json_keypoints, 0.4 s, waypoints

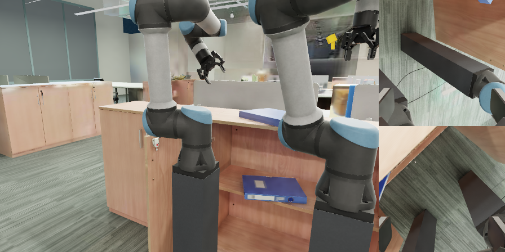R 325 -246 717, -1 3 -100, -67 -75 -1, 85. L 333 330 641, -17 -64 -75, 10 -77 63, 85. Camera -803 -215 678, 83 51 -22, 53 -85 0
{"right": {"points": [326.4, -249.1, 837.3, 359.6, -206.5, 718.0, 289.6, -284.7, 716.7]}, "left": {"points": [353.2, 406.2, 731.4, 337.7, 289.5, 674.0, 327.6, 370.4, 608.1]}}

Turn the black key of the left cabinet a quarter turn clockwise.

{"right": {"points": [326.4, -249.1, 837.2, 359.5, -206.5, 717.9, 289.6, -284.7, 716.6]}, "left": {"points": [311.4, 541.0, 661.7, 366.2, 422.4, 652.4, 316.3, 452.6, 565.2]}}
